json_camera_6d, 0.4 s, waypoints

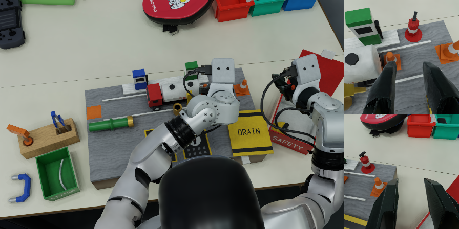R 266 -98 799, -31 -56 77, 94 -30 16, 28. L 111 -67 820, 3 -36 93, 100 3 -2, 27. Camera 849, 0 -47 -88
{"right": {"position": [0.266, -0.098, 0.799], "rotation": [-0.142, -0.773, -0.619, 0.942, -0.298, 0.156], "gripper": 0.028}, "left": {"position": [0.111, -0.067, 0.820], "rotation": [0.022, -0.934, -0.356, 0.999, 0.030, -0.018], "gripper": 0.027}}

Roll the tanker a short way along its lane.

{"right": {"position": [0.266, -0.098, 0.799], "rotation": [-0.142, -0.773, -0.619, 0.942, -0.298, 0.156], "gripper": 0.029}, "left": {"position": [0.109, -0.063, 0.842], "rotation": [0.019, -0.926, -0.378, 0.999, 0.030, -0.022], "gripper": 0.027}}
